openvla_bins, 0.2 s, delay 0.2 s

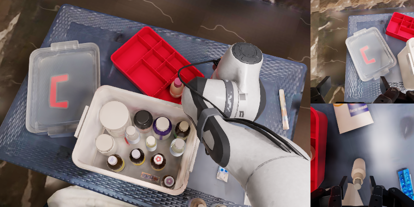R 170 31 950, -9 41 91, 83 53 -16, 43. L -450 -13 636, 16 -19 97, 94 33 -9, 88. Camera 999, 0 -30 -95

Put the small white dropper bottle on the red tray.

128 128 128 128 128 128 126 128 128 128 128 128 128 255
